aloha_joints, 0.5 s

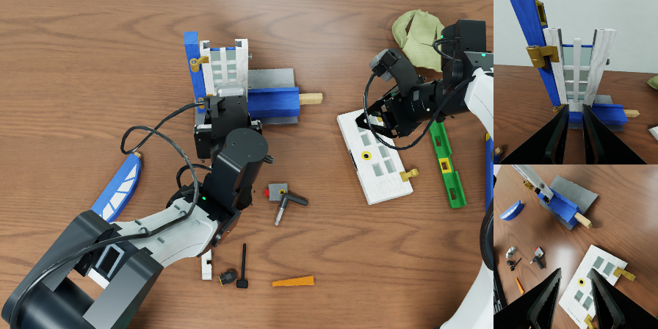R joints -3 117 85 -50 -39 -40, 414 -174 105, 16 61 -78, 66 -65 -38, 40. L joints -38 101 42 37 -39 -15, 415 70 149, 95 7 -29, 7 -100 0, 17. Camera 34 36 901, 34 0 -94, 0 -100 0
[-0.665, 1.771, 0.738, 0.649, -0.673, -0.266, 0.19, -0.057, 2.036, 1.479, -0.865, -0.673, -0.691, 0.44]

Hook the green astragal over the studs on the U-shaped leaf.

[-0.665, 1.771, 0.738, 0.649, -0.673, -0.266, 0.17, -0.109, 2.035, 1.533, -1.011, -0.374, -0.545, 0.45]
